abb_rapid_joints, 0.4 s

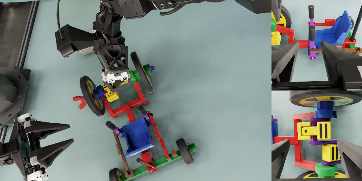R joints -12 25 -6 31 60 -50, 15 54 120, -38 32 -87, 87 43 -23, 64. L joints -56 6 44 -92 -75 38, -143 127 160, 45 -86 -25, -88 -47 2, 29. Camera -244 -205 707, 34 29 -89, 10 -96 -27
T_ROB_R: MoveAbsJ [-11.6,25.1,-6.1,31.5,59.7,-49.5], vmax, fine, tool0;
T_ROB_R: g_MoveTo 63.6;
T_ROB_L: MoveAbsJ [-56.1,6.0,44.4,-92.3,-75.3,38.2], vmax, fine, tool0;
T_ROB_L: g_MoveTo 29.1;

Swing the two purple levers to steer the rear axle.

T_ROB_R: MoveAbsJ [-11.6,24.8,-5.9,31.5,59.5,-49.3], vmax, fine, tool0;
T_ROB_R: g_MoveTo 64.1;
T_ROB_L: MoveAbsJ [-59.5,4.8,44.5,-94.4,-77.1,39.9], vmax, fine, tool0;
T_ROB_L: g_MoveTo 30.1;
